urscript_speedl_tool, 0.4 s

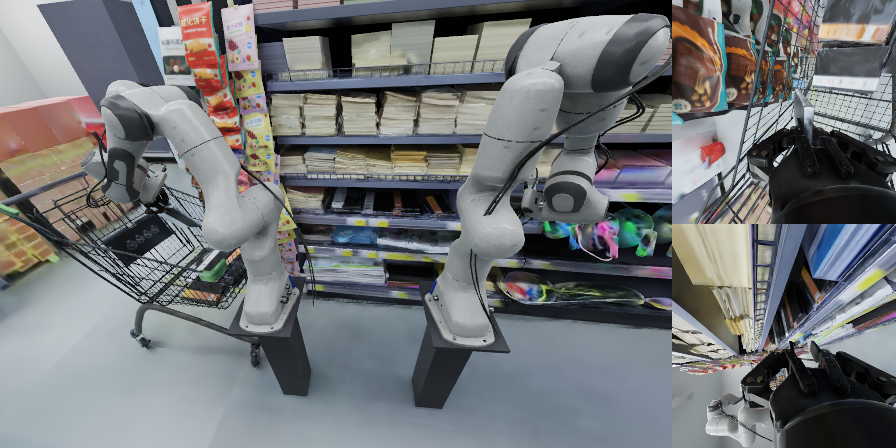R 506 524 804, -64 35 68, 24 94 -26, 35. L -795 552 936, 14 88 45, -17 47 -87, 14. Camera 689, -3 58 81, 100 6 0

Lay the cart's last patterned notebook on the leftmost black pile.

speedl(in_tool([0.000, 0.000, 0.000, 0.00, 0.00, 0.00]), a=5) # right
rq_move(153) # right
speedl(in_tool([0.050, -0.027, -0.143, -0.14, -0.05, -0.03]), a=5) # left
rq_move(254) # left
